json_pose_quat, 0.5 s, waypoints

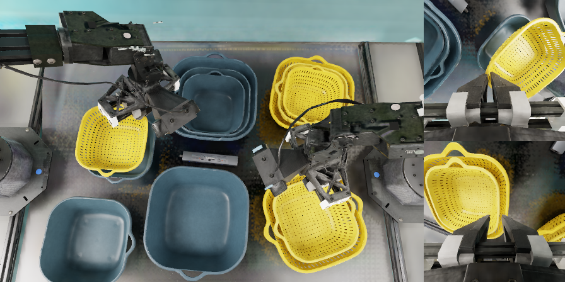R -21 -193 121, -20 -6 -98, 92 33 -21, 20. L 104 147 134, -16 17 -97, -65 72 23, 2. Camera -129 12 716, 29 -2 -96, 2 -100 3
{"right": {"position": [-0.021, -0.193, 0.121], "rotation": [0.067, -0.574, -0.812, 0.082], "gripper": 0.020}, "left": {"position": [0.104, 0.147, 0.134], "rotation": [0.045, 0.355, -0.928, -0.106], "gripper": 0.002}}

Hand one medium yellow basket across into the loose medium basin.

{"right": {"position": [-0.023, -0.197, 0.114], "rotation": [0.064, -0.575, -0.810, 0.095]}, "left": {"position": [0.104, 0.153, 0.132], "rotation": [0.046, 0.356, -0.926, -0.112], "gripper": 0.000}}
